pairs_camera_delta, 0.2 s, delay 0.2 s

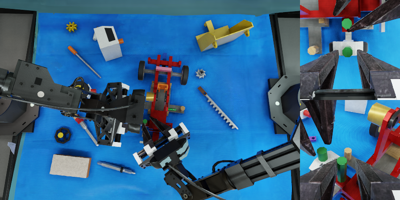R -7 63 568, -51 -73 46, 84 -53 9, 21. L -51 54 560, 48 25 84, -12 97 -22, 23. Camera 657, 1 -23 -97

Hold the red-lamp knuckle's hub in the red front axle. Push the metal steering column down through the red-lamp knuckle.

R: position x=+24 y=+19 z=-28 rotation rx=-0.4 ry=-1.0 rz=-1.1 grip=+1 | L: position x=-19 y=+4 z=-16 rotation rx=+5.7 ry=+2.3 rz=+11.5 grip=+1
